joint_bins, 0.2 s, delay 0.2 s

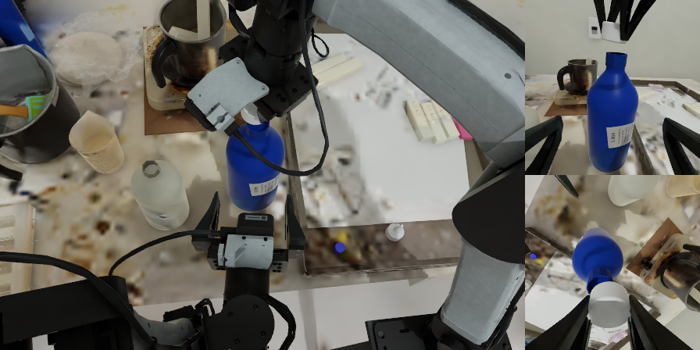R joints 40 113 117 -86 -1 -89, 313 -69 265, 10 11 -99, 80 58 15, 37. L joints -79 121 42 79 -71 -4, 212 -52 177, 98 -19 0, -19 -98 7, 97. Camera 6 -3 702, 42 -12 -90, -15 -99 6

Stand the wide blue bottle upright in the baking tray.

128 129 129 127 127 128 79 128 130 129 133 127 133 255
